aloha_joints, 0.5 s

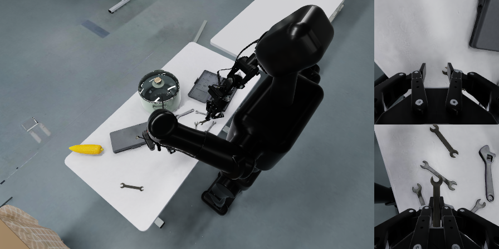R joints 73 -29 -20 100 -101 17 -2, 297 -52 68, 16 51 -85, 96 -30 0, 12. L joints -105 25 53 -94 -51 10 24, 337 228 95, 9 -5 -99, 93 -35 10, 43. Camera -53 507 1113, 34 -37 -86, -75 -66 -1
[-1.828, 0.434, 0.928, -1.646, -0.885, 0.181, 0.414, 0.50, 1.271, -0.506, -0.348, 1.745, -1.765, 0.296, -0.040, 0.14]

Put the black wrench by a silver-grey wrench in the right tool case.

[-1.765, 0.350, 0.824, -1.537, -1.092, 0.288, 0.443, 0.50, 1.283, -0.681, -0.409, 1.686, -1.859, 0.207, 0.158, 0.00]
